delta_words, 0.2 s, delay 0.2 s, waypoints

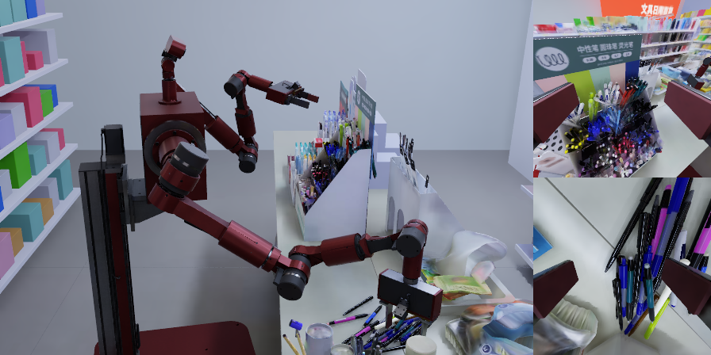R 365 908 1313, -1 100 -1, -74 0 67, 92. L 162 479 2125, 89 24 -40, -41 0 -91, 92. Base. Camera 958, 0 34 94, 100 0 0

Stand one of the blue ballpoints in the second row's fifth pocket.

R tipaway 0 close 41 L right 0 tipaway 0 B500500500
